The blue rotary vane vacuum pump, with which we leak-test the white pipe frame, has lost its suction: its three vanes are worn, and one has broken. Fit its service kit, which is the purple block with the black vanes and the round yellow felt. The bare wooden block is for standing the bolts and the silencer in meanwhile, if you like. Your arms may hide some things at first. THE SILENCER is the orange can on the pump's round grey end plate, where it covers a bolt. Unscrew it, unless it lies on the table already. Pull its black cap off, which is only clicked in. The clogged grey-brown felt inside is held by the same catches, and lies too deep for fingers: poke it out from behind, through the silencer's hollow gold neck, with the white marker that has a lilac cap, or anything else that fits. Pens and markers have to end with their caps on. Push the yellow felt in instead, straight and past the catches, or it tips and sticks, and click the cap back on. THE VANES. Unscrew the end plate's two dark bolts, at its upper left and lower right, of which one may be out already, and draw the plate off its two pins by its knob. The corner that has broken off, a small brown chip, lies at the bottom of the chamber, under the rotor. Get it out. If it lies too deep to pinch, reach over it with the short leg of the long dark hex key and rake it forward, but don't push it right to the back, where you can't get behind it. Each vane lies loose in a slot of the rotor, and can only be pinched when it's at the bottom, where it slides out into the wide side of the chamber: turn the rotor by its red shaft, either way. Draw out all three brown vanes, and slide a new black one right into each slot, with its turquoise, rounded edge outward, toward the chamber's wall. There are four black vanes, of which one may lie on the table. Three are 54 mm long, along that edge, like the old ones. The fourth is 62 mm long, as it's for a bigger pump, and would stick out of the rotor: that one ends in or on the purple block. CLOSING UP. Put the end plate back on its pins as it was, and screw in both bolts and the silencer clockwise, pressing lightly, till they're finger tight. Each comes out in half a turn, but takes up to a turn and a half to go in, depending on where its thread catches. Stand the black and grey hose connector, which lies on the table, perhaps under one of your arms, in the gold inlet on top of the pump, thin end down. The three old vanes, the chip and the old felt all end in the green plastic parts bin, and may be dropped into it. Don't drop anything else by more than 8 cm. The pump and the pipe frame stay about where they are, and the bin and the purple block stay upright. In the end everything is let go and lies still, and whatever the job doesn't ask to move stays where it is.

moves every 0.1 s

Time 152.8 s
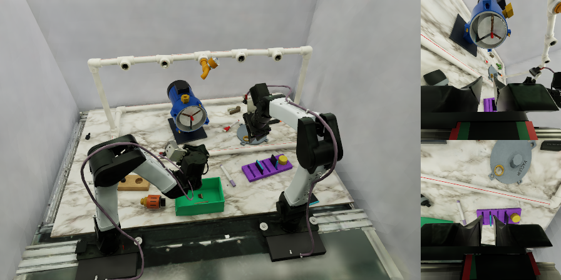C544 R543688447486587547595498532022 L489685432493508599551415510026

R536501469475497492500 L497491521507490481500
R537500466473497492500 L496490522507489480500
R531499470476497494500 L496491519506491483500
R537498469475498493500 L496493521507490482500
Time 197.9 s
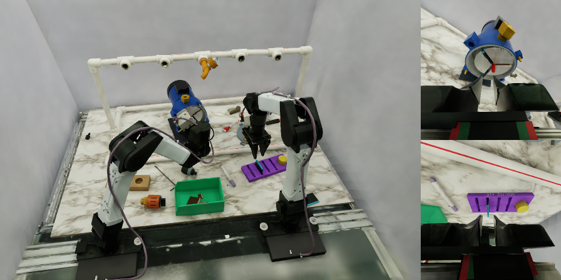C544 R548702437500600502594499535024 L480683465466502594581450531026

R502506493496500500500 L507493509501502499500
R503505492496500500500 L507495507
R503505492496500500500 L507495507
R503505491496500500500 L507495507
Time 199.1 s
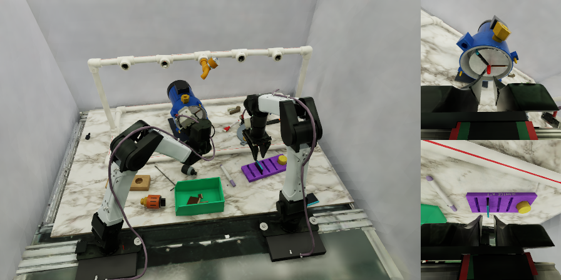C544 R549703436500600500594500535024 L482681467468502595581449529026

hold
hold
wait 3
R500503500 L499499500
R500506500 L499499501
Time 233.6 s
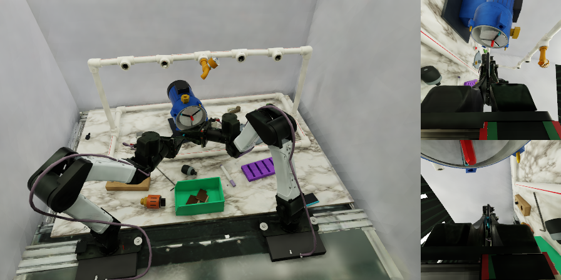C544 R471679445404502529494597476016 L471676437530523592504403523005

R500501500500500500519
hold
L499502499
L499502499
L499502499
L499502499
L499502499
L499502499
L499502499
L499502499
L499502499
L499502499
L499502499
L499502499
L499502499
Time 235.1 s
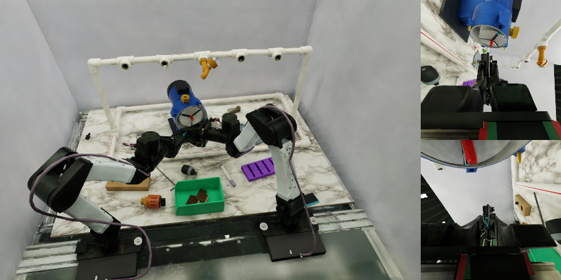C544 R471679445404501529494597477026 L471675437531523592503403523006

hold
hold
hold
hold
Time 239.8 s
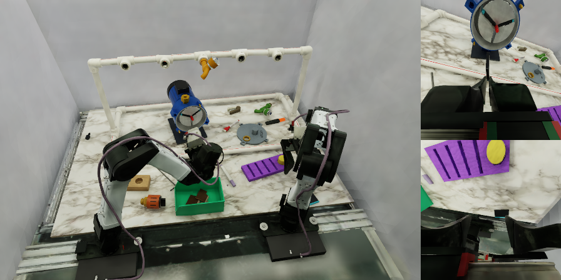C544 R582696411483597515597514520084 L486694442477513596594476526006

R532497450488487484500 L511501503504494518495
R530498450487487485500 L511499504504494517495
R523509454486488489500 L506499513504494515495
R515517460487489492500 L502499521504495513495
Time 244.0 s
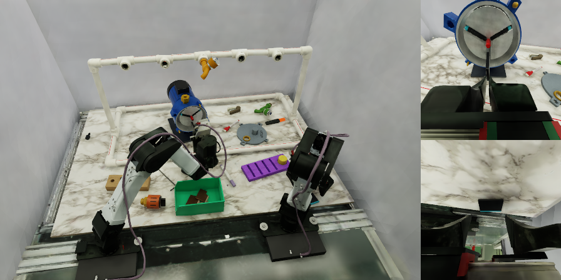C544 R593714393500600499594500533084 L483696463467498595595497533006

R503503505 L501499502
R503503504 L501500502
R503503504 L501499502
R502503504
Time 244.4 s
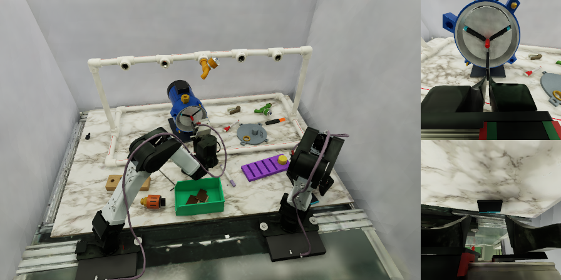C544 R593714394500600499594500533084 L484696463468498595595497532006

R502501503
R501500502
hold
hold
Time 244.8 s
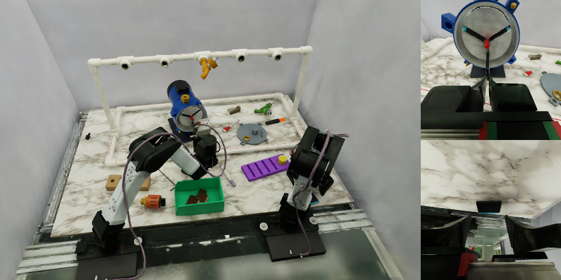C544 R594715395501600500594500533084 L484696463469498595595497531006

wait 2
L499501502499499500495
L498501503497500499495
L498501503
L498501501
L499497500
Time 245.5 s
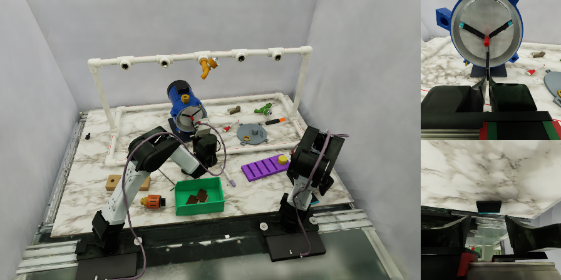C544 R594715395501600500594500533084 L483698464468501595595500532006

L501494499
L501493499501500497495
L500492499502499498495
L499491502502499498495
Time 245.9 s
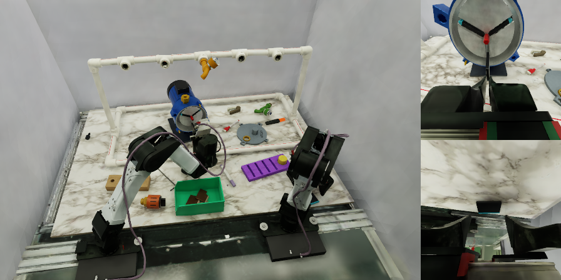C544 R594715395501600500594500533084 L483699464469502595595500531006

L498491505
L498491506
L497491509
L497493510
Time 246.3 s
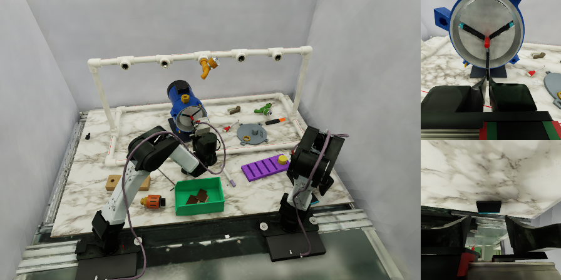C544 R594715395501600500594500533084 L483698466468501595595498532006

L497495508
L497498508
L497500508
L498501508
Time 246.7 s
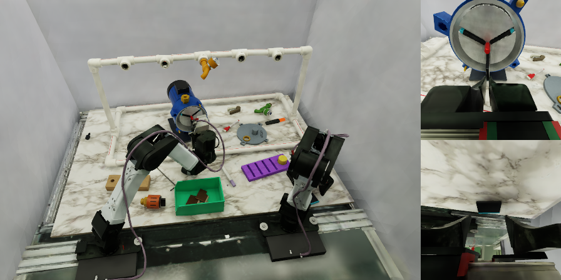C544 R594715395501600500594500533084 L482696468468500595595497532006

L497502509
L497504509
L498506508
L497508508
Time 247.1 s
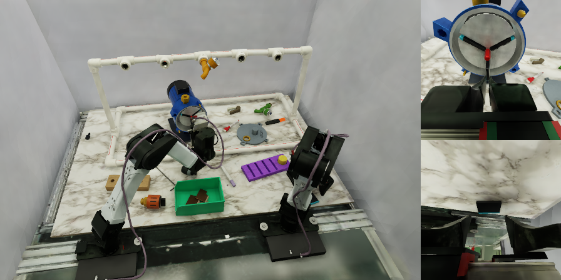C544 R594715395501600500594500533084 L481695470468500595595495532006

L497510509
L497512508
L497513508
L497515509
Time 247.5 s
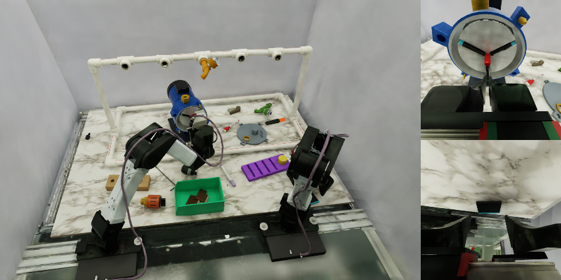C544 R594715395501600500594500533084 L481693472468499595595495532006

L497516508498500503495
L497517509498500503495
L497517510498501503495
L497517509498501503495
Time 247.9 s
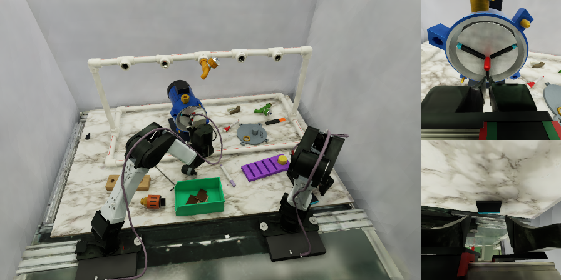C544 R594715395501600500594500533084 L480693475468499595595494532006

L497517509498501503495
L497517509498500503495
L497515509498500503495
L497514508498500503495
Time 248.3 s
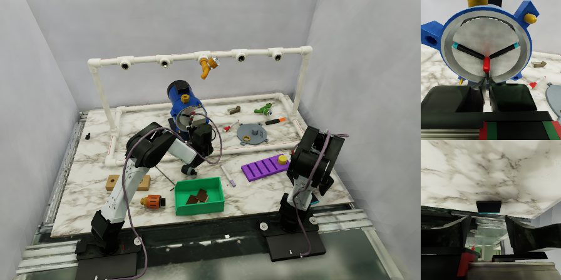C544 R594715395501600500594500533084 L480695476468500595595495532006

L498512506
L498511505
L498511505
L498511505
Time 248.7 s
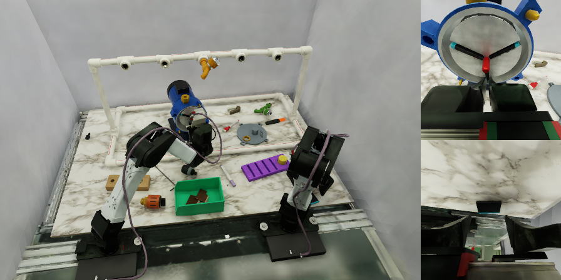C544 R594715395501600500594499533084 L479695477468500595595496532006

L498510504
L499508502
L500506500
L500505500
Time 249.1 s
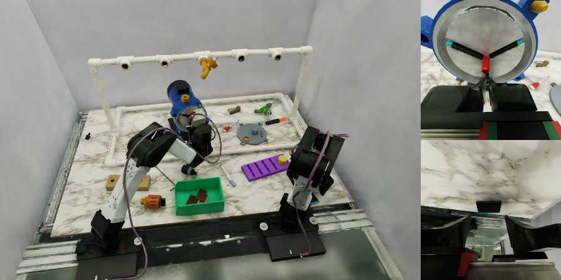C544 R594715395501600500594499533084 L479697478468500595595497532006

L500505500
L500503499
L500502499
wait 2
L500501500500500500514
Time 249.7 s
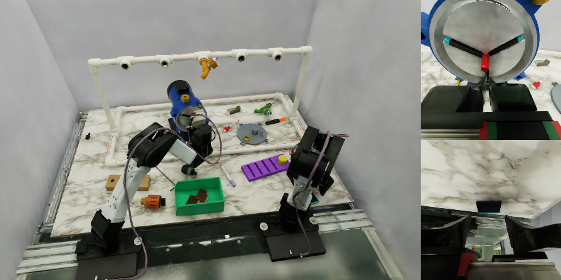C544 R594715395501600500594499533084 L479697478468500595595497532006

L500501499500500500511
L500501499500500500510
L500502499
L500502499
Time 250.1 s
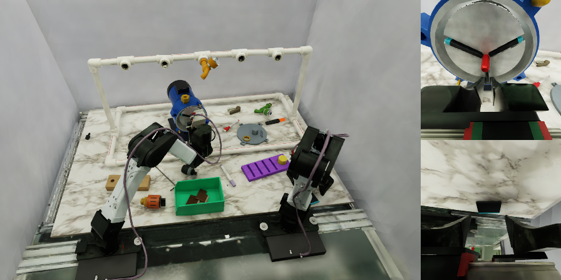C544 R594715395501600500594499533084 L479697478468500595595497532016

L500502499
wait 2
L500502499
hold
L505502485
L510503471
L508503471
L503501460497500503500
L496498455496500505500
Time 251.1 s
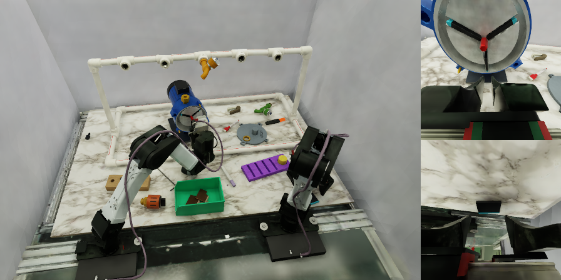C544 R594715395501600500594499533084 L481702470470501596596500530016

L489488459498499504500
L476473474500498502528
L466465488502499502528
L454467495501499504520
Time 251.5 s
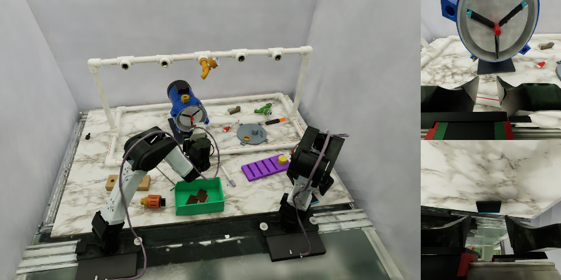C544 R594715395501600500594499533084 L475701461471503596595508529043

L463472499501499503500
L463476502500501503500
L465477501500503503500
L458478500499504505500
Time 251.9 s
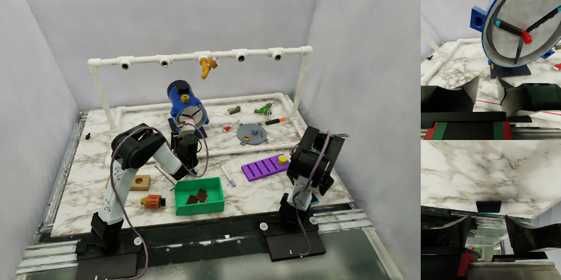C544 R594715395501600500594499533084 L463698461470505595595514529044

L468478500501503503500
L468477502501504503500
L468479501500505503500
L461479500499505504500
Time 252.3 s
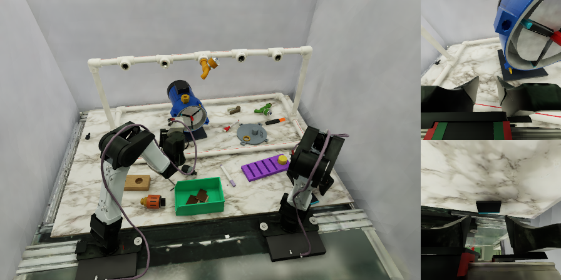C544 R594715395501600500594499533084 L451696462472506596594520527044

L468479501501504502500
L467481501500504503500
L468485500499505504500
L462486500498506504500
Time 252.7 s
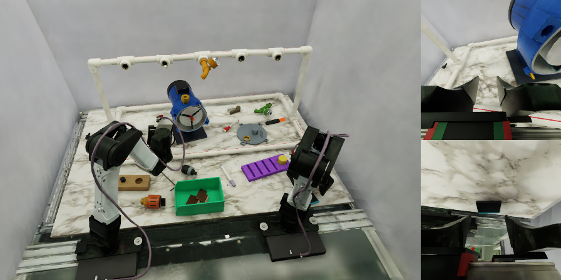C544 R594715395501600500594499533084 L442694464473507596594523525044

L469484500499504503500
L469485500499505503500
L470488500498506503500
L463491500497507504500
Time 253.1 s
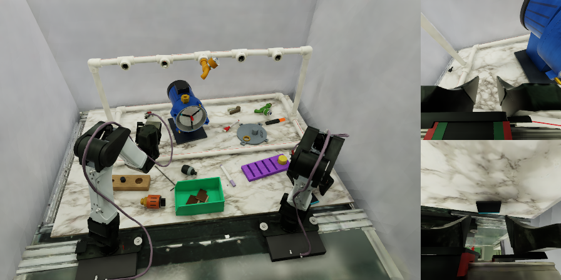C544 R594715395501600500594499533084 L430691465475508596594526523044

L468490499498505503500
L470490500498505502500
L472491500498507502500
L466491501497507502500
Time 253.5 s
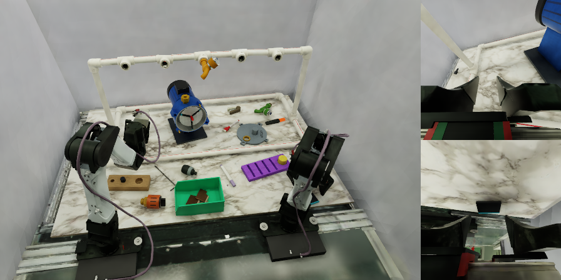C544 R594715395501600500594499533084 L417691467477511597594529519044

L470491499498505501500
L471491500499505500500
L474491502499507500500
L467490504499508500500
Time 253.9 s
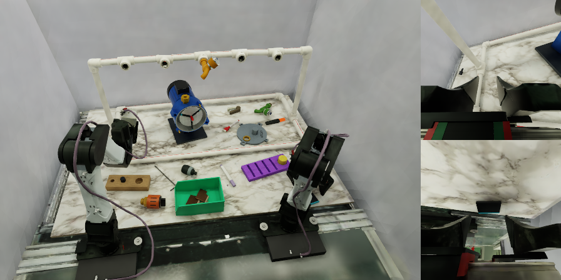C544 R594715395501600500594499533084 L405692468479515597594529516044

L472487504500505500500
L473484508501506499500
L476481512503508499500
L468482514503508498500
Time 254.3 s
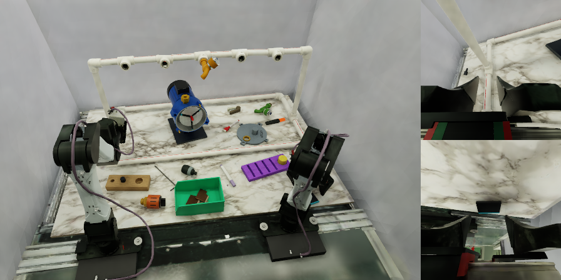C544 R594715395501600500594499533084 L394692469482517597595528513044

L472486510502506499500
L473494510500506497500
L476499512499508496500
L469499515499508495500
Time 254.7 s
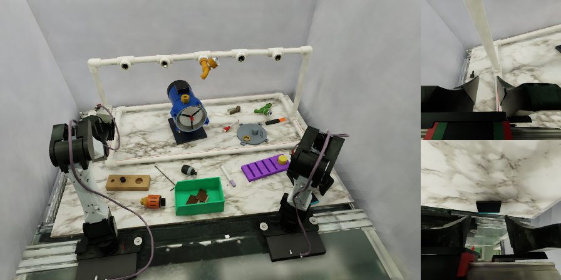C544 R594715395501600500594499533084 L383691472485517597596526510044

L473497511500506496500
L473498510500506495500
L475499512501508493500
L469499517501509491500
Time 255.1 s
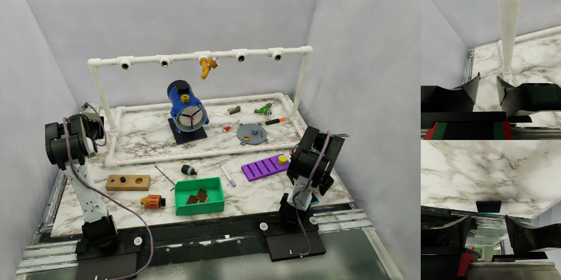C544 R594715395501600500594499533084 L371692476489519598597522507044

L475499512501507492500
L475501511501507490500
L478502514502508488500
L472503520503509486500
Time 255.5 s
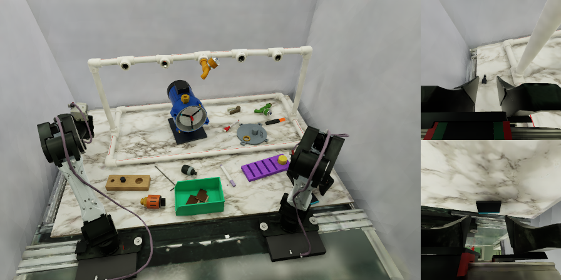C544 R594715395501600500594499533084 L361695480495519598599514503044

L479502513502506488500
R500506500 L485510507501505490500
R500510500 L496514506502505492500
R500513500 L498516509503505493500
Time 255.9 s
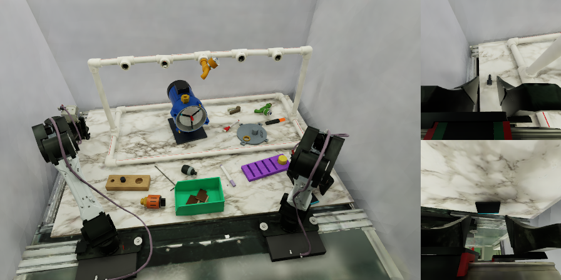C544 R594715395501600501594499533084 L354700482498519598600505501044

R499513498 L499509508503504495500
R497516495 L500502506504503498500
R495516493497500502500 L498492506506502500500
R495516493497500502500 L496491506507501501500
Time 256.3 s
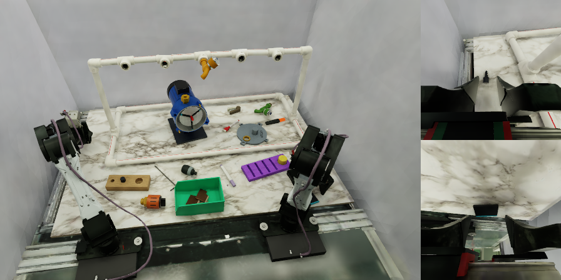C544 R595716396502600502594497533084 L355708483502521598600500498044

R495515494497500502500 L496495505506501501500
R496515494497500502500 L496495504505501501500
R496514493497500502500 L497494504505501501500
R495514492497500502500 L497492505505500502500
